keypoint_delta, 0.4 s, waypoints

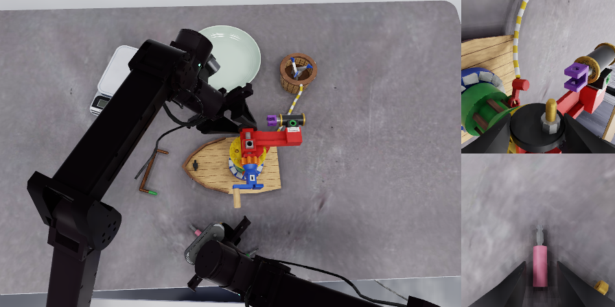R -56 733 52, -48 77 43, 66 0 75, 25. L 29 612 263, 71 68 -18, 69 -72 6, 40. Camera 748, 0 95 32, 100 0 0

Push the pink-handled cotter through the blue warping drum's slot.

R500501500517499517484499480 L500500500473528498528472502
